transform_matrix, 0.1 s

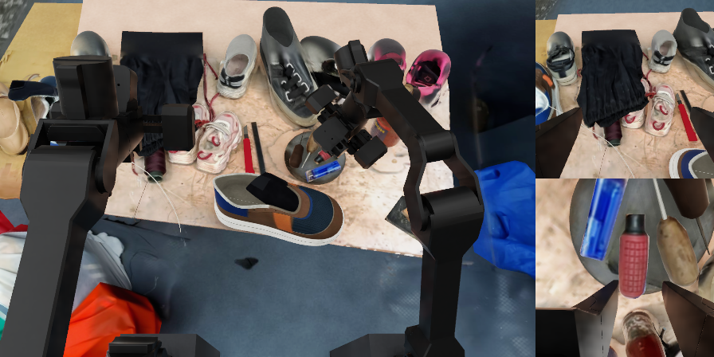R 458 -120 53, 12 11 -99, 75 64 17, 34. L 355 228 289, 77 0 -64, -2 -100 -2, 85. Camera -11 42 803, 45 -2 -89, 0 -100 2
right matrix: -0.653 0.747 0.124 0.458 0.757 0.643 0.114 -0.120 0.005 0.169 -0.986 0.053; gripper: 0.034
left matrix: 0.643 -0.016 0.766 0.355 -0.023 -1.000 -0.002 0.228 0.766 -0.017 -0.643 0.289; gripper: 0.085

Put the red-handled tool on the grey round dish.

right matrix: -0.652 0.747 0.130 0.458 0.758 0.642 0.115 -0.120 0.003 0.174 -0.985 0.068; gripper: 0.035
left matrix: 0.643 -0.016 0.766 0.355 -0.023 -1.000 -0.001 0.228 0.765 -0.017 -0.643 0.289
